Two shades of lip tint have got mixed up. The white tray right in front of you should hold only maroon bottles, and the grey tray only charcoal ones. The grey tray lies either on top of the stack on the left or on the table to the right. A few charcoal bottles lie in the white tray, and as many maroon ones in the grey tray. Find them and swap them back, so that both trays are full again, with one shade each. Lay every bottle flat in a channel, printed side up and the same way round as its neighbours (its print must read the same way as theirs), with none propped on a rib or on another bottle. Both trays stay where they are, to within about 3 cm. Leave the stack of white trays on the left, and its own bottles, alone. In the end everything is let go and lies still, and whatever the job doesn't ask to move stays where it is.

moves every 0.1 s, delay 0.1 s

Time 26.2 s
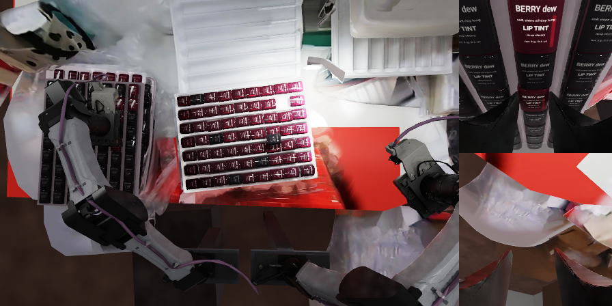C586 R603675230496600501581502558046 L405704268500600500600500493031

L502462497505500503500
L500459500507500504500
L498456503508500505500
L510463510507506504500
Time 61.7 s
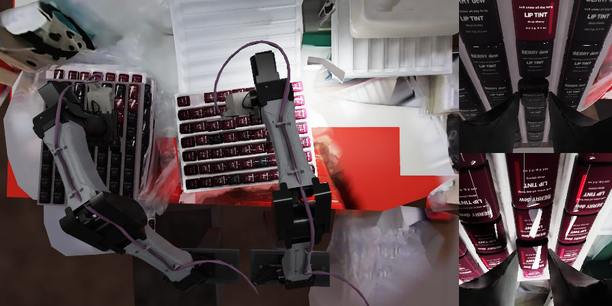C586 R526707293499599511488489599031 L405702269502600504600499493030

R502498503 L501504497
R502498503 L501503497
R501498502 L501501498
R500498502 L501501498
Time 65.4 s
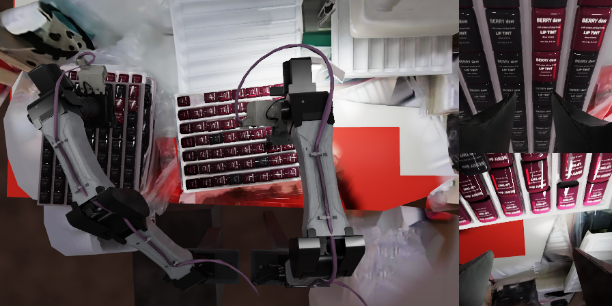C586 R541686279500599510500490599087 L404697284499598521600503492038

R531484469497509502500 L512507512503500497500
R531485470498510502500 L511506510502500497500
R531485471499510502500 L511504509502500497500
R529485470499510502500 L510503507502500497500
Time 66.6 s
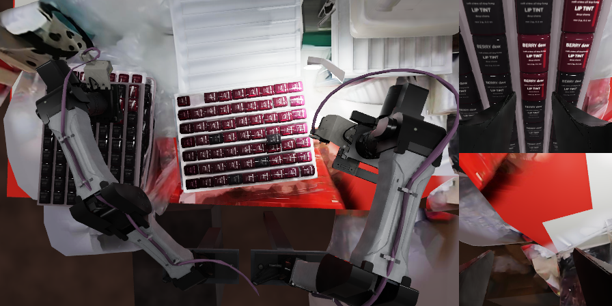C586 R577676253498600497541503591087 L407699288502597524600500493038

R528479476504512501500
R527480475504512500500
R525481475504512500500
R522483477504511500500
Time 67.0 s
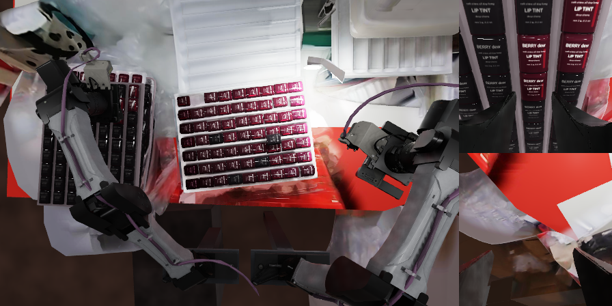C586 R589672244497600497555504583087 L407699288502597524600500493038

R515485484504508500500
R511487487504506500500
R509489489504505500500
R509490489503505500500
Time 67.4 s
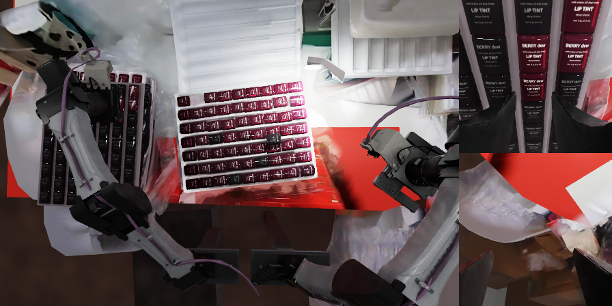C586 R596670238496600498564504577087 L407699288502597524600500493038

R507490491503504500500
R505491493503503500500
R502494496503502500500
R502495496
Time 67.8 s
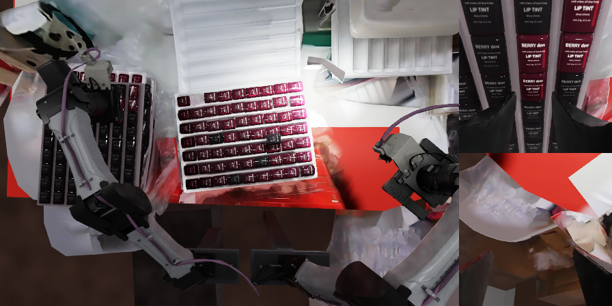C586 R599668234497600499569503573087 L408700288502597524600500493038

R502495496502502501500
R503494496502502501500
R504495496502502500500
R502498498
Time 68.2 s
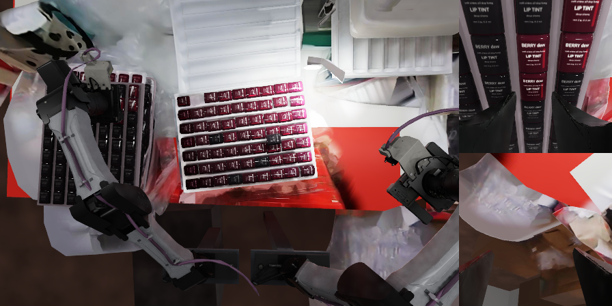C586 R601666233497600499570503571087 L408700288502597524600500493038

hold
R498499501
R498499502
R498499501
R498499501
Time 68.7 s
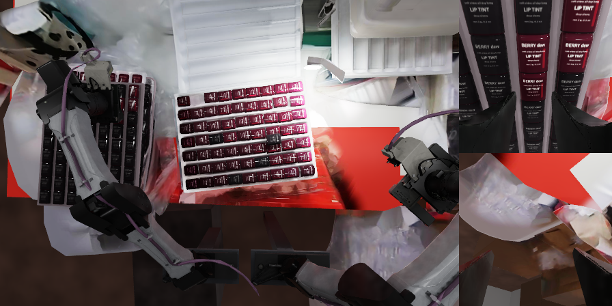C586 R601666232497600500571503570087 L408700288502597524600500493038

hold
hold
hold
L497502499499499500500
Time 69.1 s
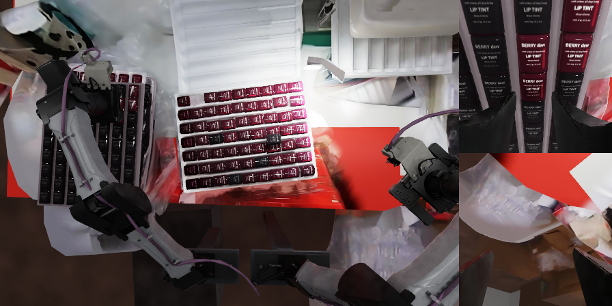C586 R601666232496600500571503571087 L408700288502597524600500493038

L495506497
L495510497498499500500
L497514497
L498516497497500499500
L498518496496500498500
L498515496496500499500
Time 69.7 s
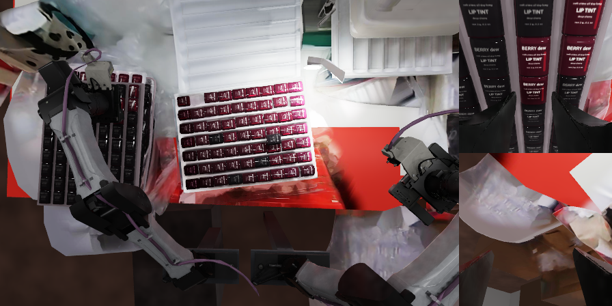C586 R601666232496600500571503571087 L407701288502597524600500493038

L498514497497500499500
L497510498
L497506499
L496503500499500500500
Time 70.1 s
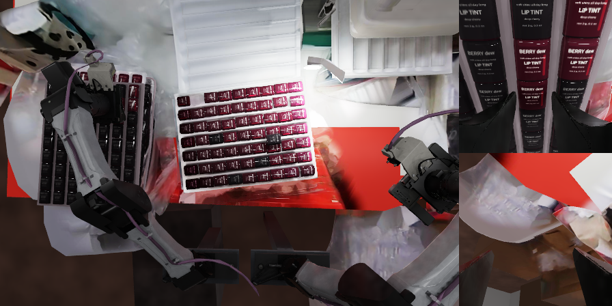C586 R601666232496600500571503571087 L408703288503597522600498493038

L496503500
L496502501
L496502501
L495502501
L496502501
L496502501
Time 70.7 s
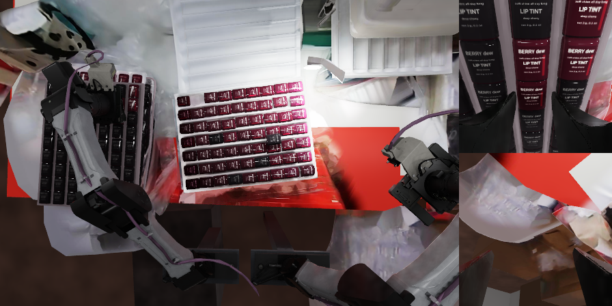C586 R601666232496600501571502571087 L408704288503598522600498493038

L496500500
L496499500
L497499500
L498500499
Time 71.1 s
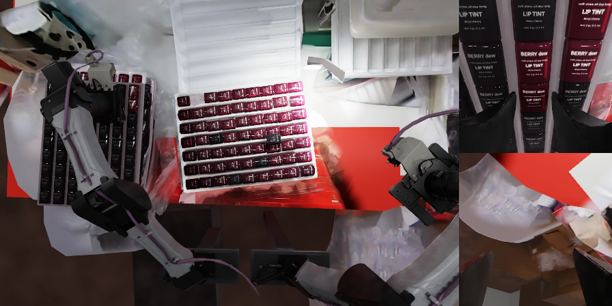C586 R601666232496600501571502571087 L407704288503597522600498492038

hold
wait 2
L500501499500499500495
L500501499500499500495
L500501499500500500490
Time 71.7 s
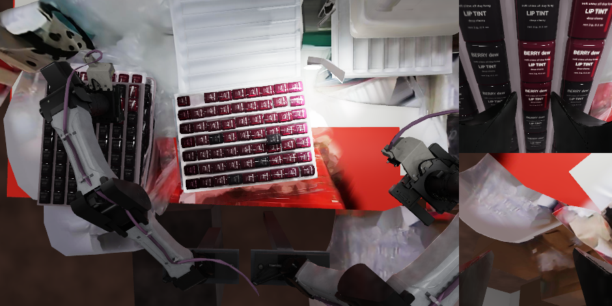C586 R601666232496600501571502571087 L407704288503597522600499493034

L501501499500500500490
L501501499500500500490
L501501499500500500495
L501501499499500500495
